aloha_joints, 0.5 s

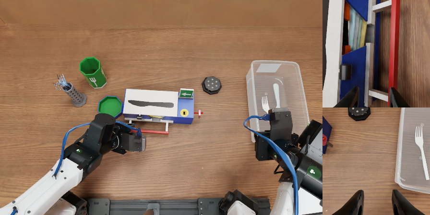R joints -34 51 56 -66 -22 -34, 209 -318 213, 57 5 -82, 9 -100 0, 30. L joints -28 67 29 -8 10 70, 260 75 89, 50 -47 -73, -81 4 -58, 31. Camera 53 -32 861, 35 1 -94, -1 -100 -1
[-0.486, 1.171, 0.508, -0.144, 0.177, 1.216, 0.34, -0.594, 0.890, 0.979, -1.158, -0.378, -0.590, 0.32]

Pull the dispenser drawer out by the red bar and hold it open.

[-0.496, 1.223, 0.467, -0.109, 0.171, 1.207, 0.33, -0.594, 0.890, 0.979, -1.158, -0.378, -0.590, 0.32]
